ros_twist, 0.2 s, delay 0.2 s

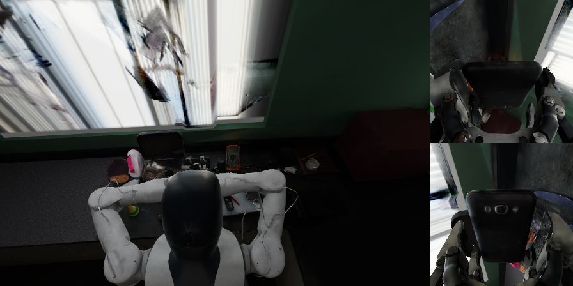R 521 -19 212, 87 2 -50, -49 -4 -87, 89. L 529 55 204, 86 -17 -49, 50 4 87, 83. Camera -126 -67 1145, 65 -3 -76, -6 -100 -1

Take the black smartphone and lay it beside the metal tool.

right_twist: {linear: {x: -0.077, y: -0.141, z: 0.022}, angular: {x: -0.23, y: 0.08, z: 0.30}}
right_gripper: {position: 0.092}
left_twist: {linear: {x: -0.012, y: 0.019, z: 0.001}, angular: {x: 0.09, y: 0.03, z: -0.08}}
left_gripper: {position: 0.042}
